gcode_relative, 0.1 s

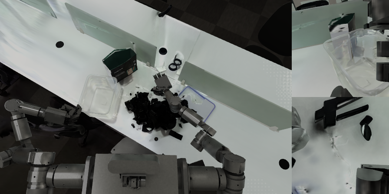R 617 -143 63, -2 -4 -100, -99 16 1, 102, tips -61 -38 150, -91 -152 147, -67 -173 144, -6 -90 64. L 367 434 275, 78 1 -62, 2 -100 1, 44, tips -58 83 128, -63 133 123, -41 158 128, -11 105 32. Camera 46 -25 1348, 35 -1 -94, 2 -100 1

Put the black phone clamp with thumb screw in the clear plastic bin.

T1 G91 G1 X0.6 Y-0.9 Z-1.1 A0.0 B0.0 C0.0 S105.7
T2 G91 G1 X0.0 Y0.0 Z0.0 A0.0 B0.0 C0.0 S45.1
